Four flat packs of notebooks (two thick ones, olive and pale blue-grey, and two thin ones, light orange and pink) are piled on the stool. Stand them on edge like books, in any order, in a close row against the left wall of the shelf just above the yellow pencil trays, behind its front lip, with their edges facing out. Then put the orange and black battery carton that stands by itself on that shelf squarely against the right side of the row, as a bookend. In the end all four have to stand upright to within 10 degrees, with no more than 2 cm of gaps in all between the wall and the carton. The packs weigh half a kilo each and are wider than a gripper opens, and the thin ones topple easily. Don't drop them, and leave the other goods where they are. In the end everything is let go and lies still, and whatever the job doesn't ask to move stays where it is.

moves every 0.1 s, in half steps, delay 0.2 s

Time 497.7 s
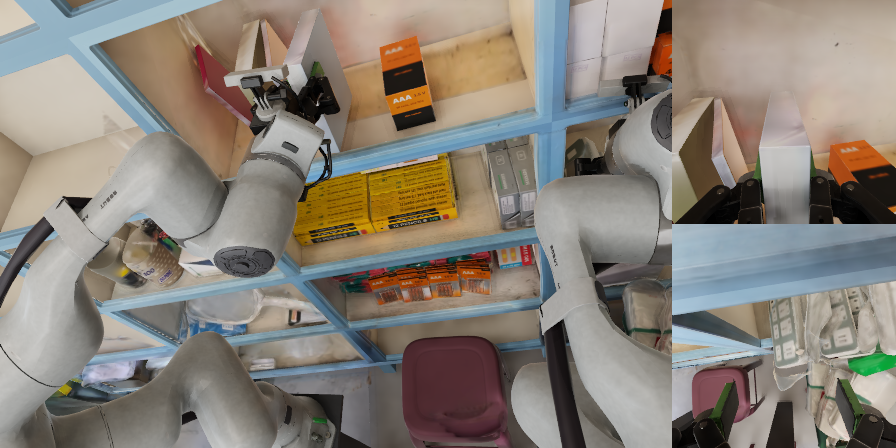C553 R555682373504588548599503487088e525638225 L449617405515507599599500485033e343624275

L513506531508486497490
L508502525510484497490
L506502524510486497490
L504500520508488497490
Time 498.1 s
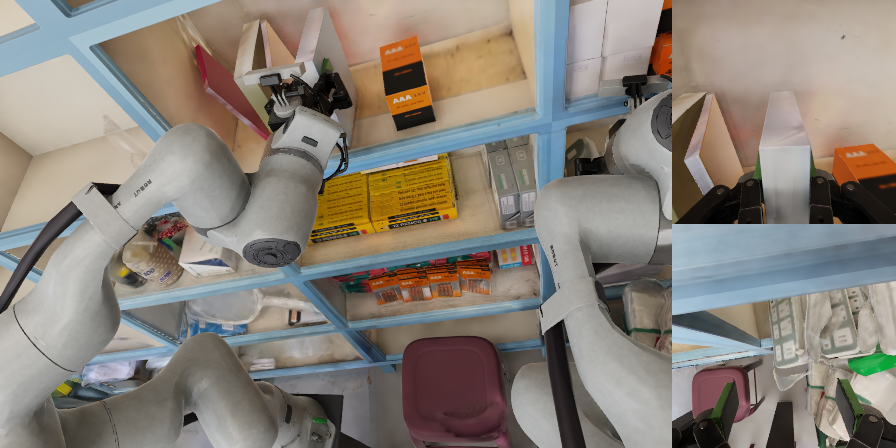C553 R555682373504588548599503487088e525638225 L451621409511504599599500489033e348621277

L504504520506488497490
L502508518506488497490
L502512520506486497490
L502516520506486499490
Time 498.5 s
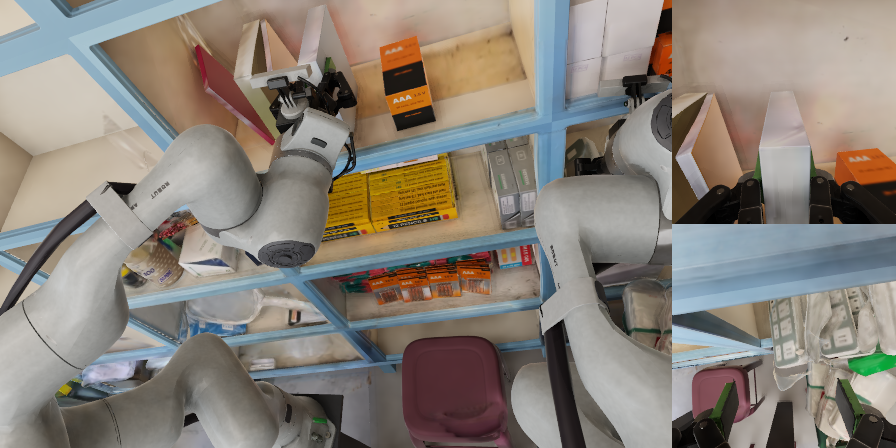C553 R555682373504588548599503487088e525638225 L451621410509501600600499491033e351620278

L502516518506488499490
L502514518504488500490
L499512516502490498490
L497510514500492498490
